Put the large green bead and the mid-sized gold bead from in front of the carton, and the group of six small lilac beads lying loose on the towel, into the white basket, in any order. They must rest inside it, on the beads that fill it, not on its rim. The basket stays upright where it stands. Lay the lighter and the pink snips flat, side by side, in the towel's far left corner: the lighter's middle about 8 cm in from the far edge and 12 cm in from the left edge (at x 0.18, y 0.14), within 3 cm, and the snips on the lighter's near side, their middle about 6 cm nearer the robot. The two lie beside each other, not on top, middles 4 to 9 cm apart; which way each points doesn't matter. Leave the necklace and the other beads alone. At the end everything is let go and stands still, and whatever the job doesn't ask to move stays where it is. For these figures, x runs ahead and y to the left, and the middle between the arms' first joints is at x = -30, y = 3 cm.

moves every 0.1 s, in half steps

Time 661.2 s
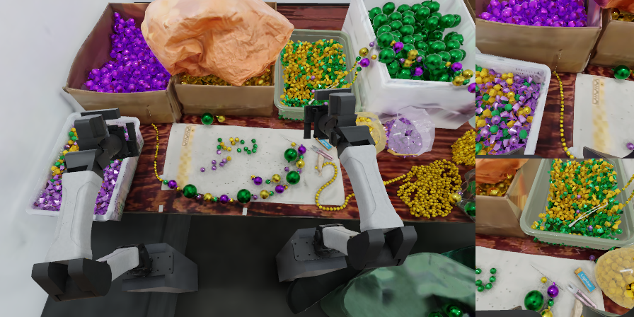C562 R560681373495567574600502505073 L408682360493568573599500510073

L524506499
L548510500497502501500
L590532496487510501493
L614554491478514502493
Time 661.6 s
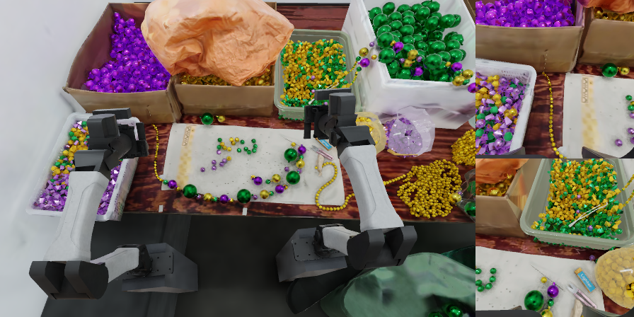C562 R560681373495567574600502505073 L418682360498568573600500503065

L625582487462518504477
L624604482451520508486
L618618482446522510479
L614618480445526512500
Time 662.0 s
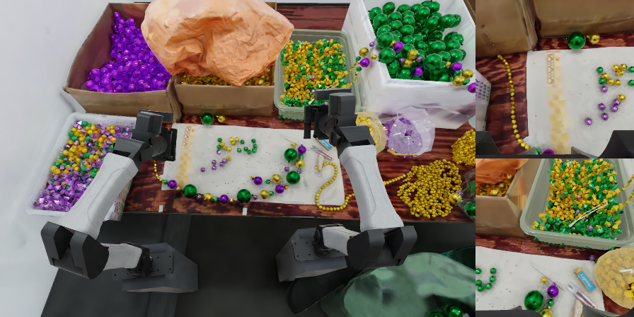C562 R560681373495567574600502505073 L439694360506580560599501488043

L602620484450524510494
L595622490456522508506
L572614493467516506500
L556602500477510503500
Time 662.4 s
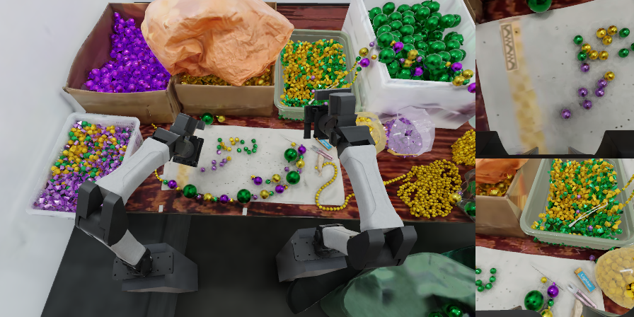C562 R560681373495567574600502505073 L455715360508593537597502474037

L534576506489504500500
L523556512
L512538507
L506532496
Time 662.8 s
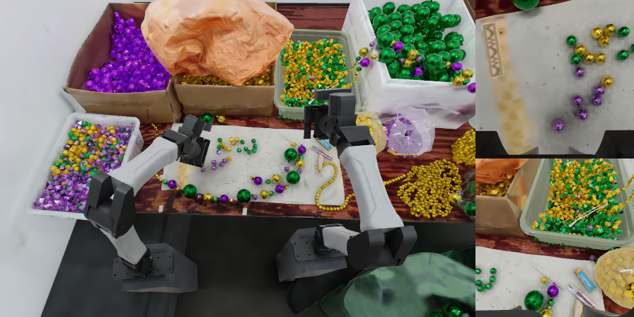C562 R560681373495567574600502505073 L459720363510592537596501473037

L501532487493500501500
L498532484490500502500
L497532481490500504500
L497532481490500504500
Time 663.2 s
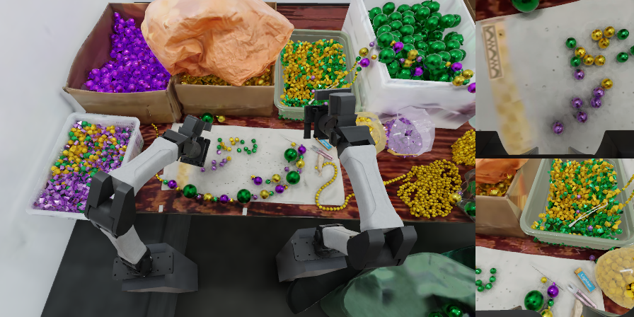C562 R560681373495567574600502505073 L459721363510592537596501473037

L496528483490500504500
L499518487493500501500
L500506494
L500500496
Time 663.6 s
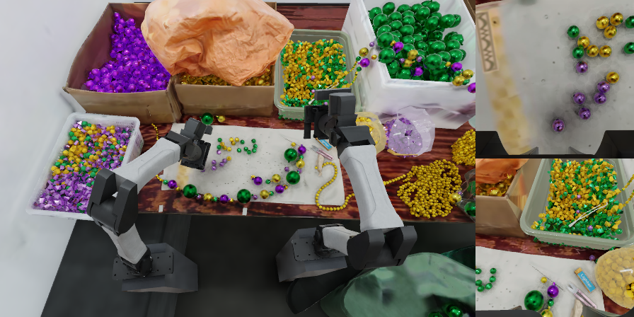C562 R560681373495567574600502505073 L459724361508594534596501473037

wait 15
L508512508
L516526513
L518542518
L518556525
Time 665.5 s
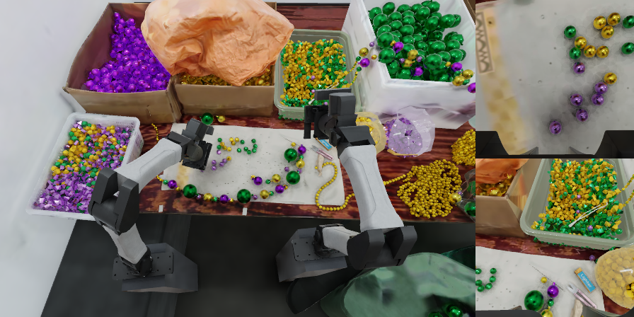C562 R560681373495567574600502505073 L460726361509594534596500473037

L514558523
L509554519
L508542516
L506534516
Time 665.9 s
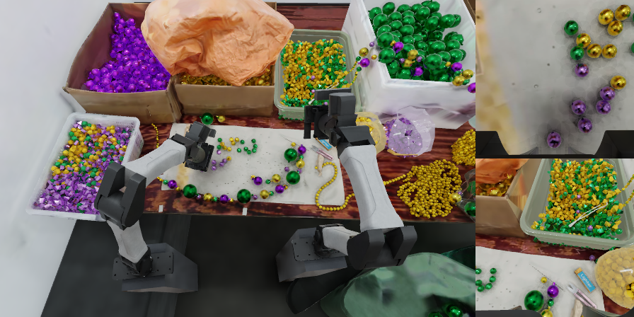C562 R560681373495567574600502505073 L461732363509594533596501473037

L507532514
L506532511
L503532508
L503534508
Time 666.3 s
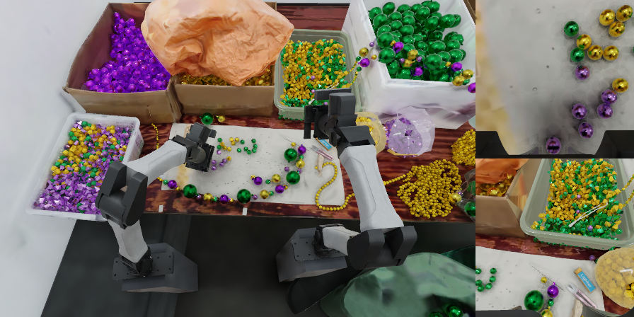C562 R560681373495567574600502505073 L461733363509594534596500473037

L503530508
L503526508
L503522508
L503520508
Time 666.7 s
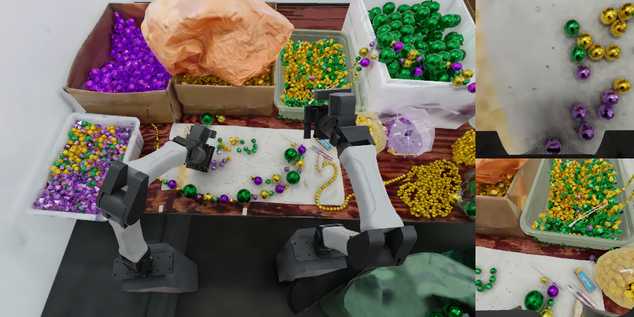C562 R560681373495567574600502505073 L461734363509594534596500473037

L502520505
L502520505
L502516505
L501510503
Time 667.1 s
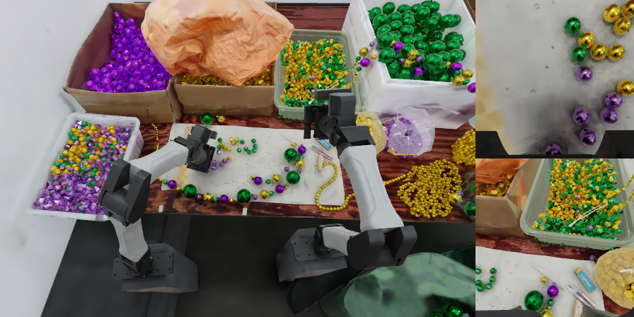C562 R560681373495567574600502505073 L462736364509594534596500473037

L501504503
L501504503
L501500503
L501494503
L501494503500500500464
L501494503502500501464
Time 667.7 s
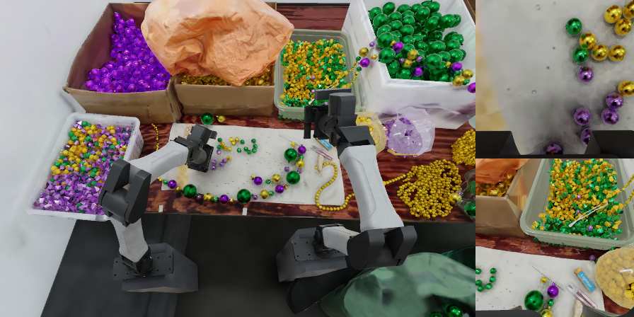C562 R560681373495567574600502505073 L461736364508594534596501473020

L502494501500500500476
L502494501500500500486
L502494501500500500486
L502494501500500500486
L502494501
L502494501
L502494501
L502494501
L502496501
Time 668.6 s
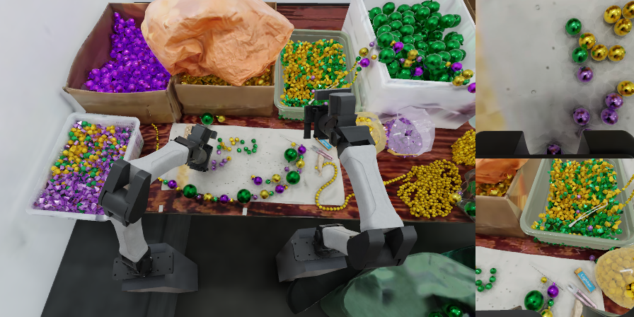C562 R560681373495567574600502505073 L462736364508594534596501473015

L501496503
hold
hold
hold
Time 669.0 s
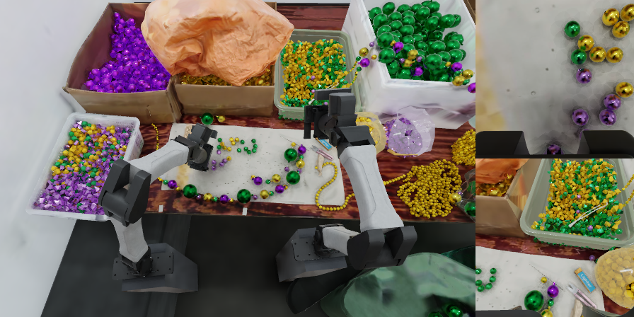C562 R560681373495567574600502505073 L462735364509594534596501473015

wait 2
L498478499
L498452499
L478408500500496500490
L461370501503492499490
